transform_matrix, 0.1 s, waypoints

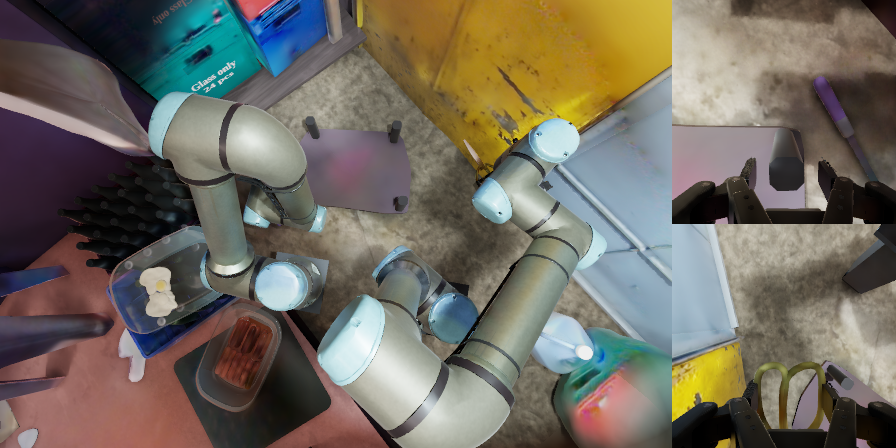R 352 -269 462, 1 0 -100, -61 79 0, 60. L 297 315 172, 0 -1 -100, -6 100 -1, 62. Camera 86 10 1391, 10 10 -99, 17 -98 -9
right matrix: -0.789 -0.614 0.005 0.352 -0.614 0.789 -0.001 -0.269 -0.004 -0.004 -1.000 0.462; gripper: 0.060
left matrix: -0.998 -0.063 0.003 0.297 -0.063 0.998 -0.006 0.315 -0.002 -0.006 -1.000 0.172; gripper: 0.062

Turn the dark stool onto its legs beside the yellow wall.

right matrix: -0.785 -0.620 0.005 0.352 -0.620 0.785 0.000 -0.269 -0.004 -0.003 -1.000 0.461; gripper: 0.051
left matrix: -0.998 -0.063 0.001 0.297 -0.063 0.998 -0.006 0.314 -0.001 -0.006 -1.000 0.154
